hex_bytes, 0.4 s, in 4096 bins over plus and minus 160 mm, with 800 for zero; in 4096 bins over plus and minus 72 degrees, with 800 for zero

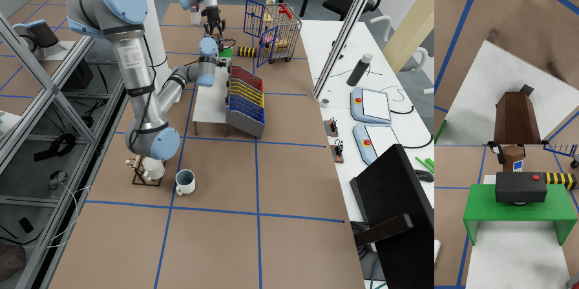R -22 763 1059, 5 77 64, 100 0 -8, 78. L -1 777 1365, 20 88 -42, 90 0 43, 55. Camera 1007, 0 82 57, 100 0 0

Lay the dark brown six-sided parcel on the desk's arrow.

8008008008008008001D38167FD82180080080013B
